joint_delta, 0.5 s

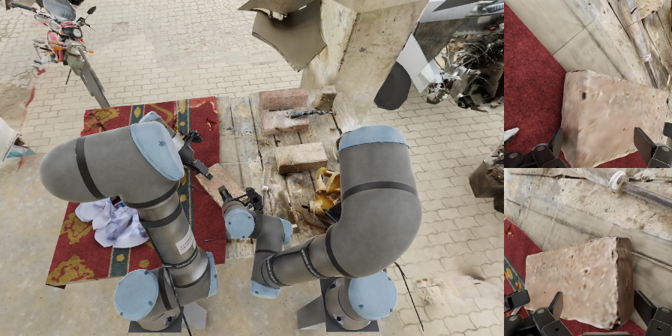R joints -8 -107 -140 -6 55 135, 345 91 51, 59 16 -79, -66 -46 -59, 87. L joints -71 -110 -115 -74 63 66, 457 189 49, -26 -56 -78, -57 -57 60, 88. Camera -106 16 990, 54 -1 -84, 0 -100 1

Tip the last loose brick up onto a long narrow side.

R496499510495502495501 L497507493502498497500
